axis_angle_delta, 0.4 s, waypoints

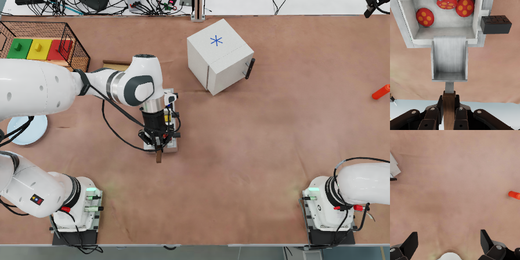R 474 -533 502, -4 0 -100, 7 -100 0, 89. L 151 166 175, -60 -5 -80, 7 -100 1, 19. Camera -90 27 1044, 34 0 -94, 0 -100 0

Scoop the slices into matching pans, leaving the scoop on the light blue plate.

left position: 4.9 5.2 1.0; rotation: 0.13 -0.98 -0.13 10.2; gripper: 0.0
